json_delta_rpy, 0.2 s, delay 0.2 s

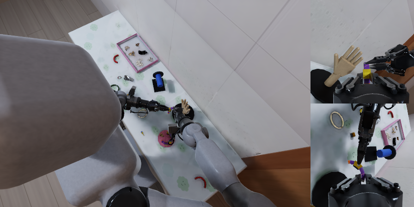R 394 54 175, 24 67 -70, 35 61 71, 9. L 366 71 163, 70 -71 -6, -48 -53 69, 18. Camera 107 -174 1105, 21 31 -93, 83 -56 0

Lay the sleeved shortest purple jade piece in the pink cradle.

{"right": {"position": {"x": 0.4, "y": 0.2, "z": 0.3}, "rotation": {"roll": 0.0, "pitch": -0.1, "yaw": -0.1}, "grip": 0.00}, "left": {"position": {"x": 2.1, "y": 0.5, "z": 1.0}, "rotation": {"roll": -0.1, "pitch": -0.2, "yaw": 0.2}, "grip": 0.00}}
